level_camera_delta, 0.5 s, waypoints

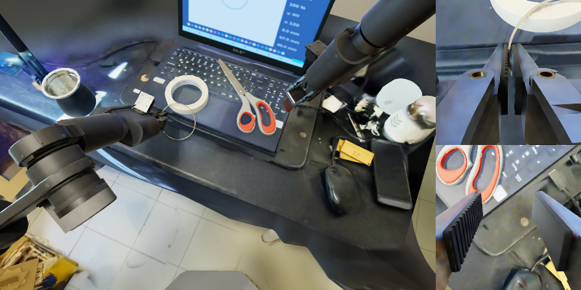R 159 414 283, -12 97 21, 87 1 49, 42. L -137 509 303, 15 80 58, 91 12 -39, 3. Camera 546, 0 91 41, 100 0 0

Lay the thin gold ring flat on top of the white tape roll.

R500500500500500500501 L499471500500500500497
